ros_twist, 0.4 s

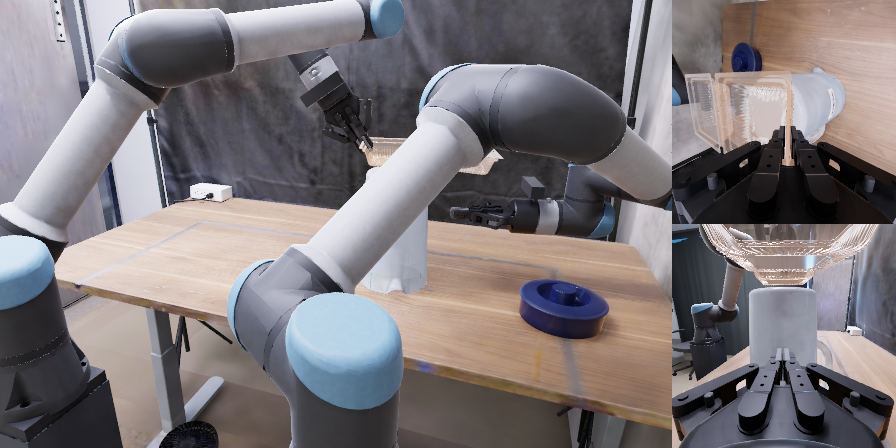R 608 -306 172, -18 98 0, 98 18 0, 1. L 571 -96 316, 12 -55 -83, -17 81 -56, 7. Camera -367 -376 486, 88 33 -34, 35 -94 0

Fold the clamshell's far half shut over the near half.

right_twist: {linear: {x: 0.000, y: 0.000, z: 0.000}, angular: {x: 0.00, y: 0.00, z: 0.00}}
right_gripper: {position: 0.000}
left_twist: {linear: {x: 0.004, y: -0.007, z: -0.006}, angular: {x: 0.00, y: 0.00, z: -0.02}}
left_gripper: {position: 0.000}
